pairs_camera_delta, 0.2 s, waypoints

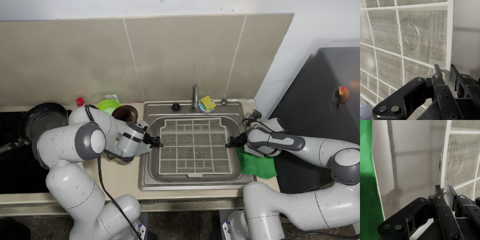R 281 152 1289, -59 39 70, -80 -31 -51, 13. L -115 151 1288, 62 36 70, -78 33 53, 17. Camera 1208, -1 -50 -87

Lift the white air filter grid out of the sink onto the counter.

R: position x=-6 y=-4 z=-19 rotation rx=-0.6 ry=-1.8 rz=-1.1 grip=-13 | L: position x=+7 y=+3 z=-22 rotation rx=-1.0 ry=+0.8 rz=+1.2 grip=-17
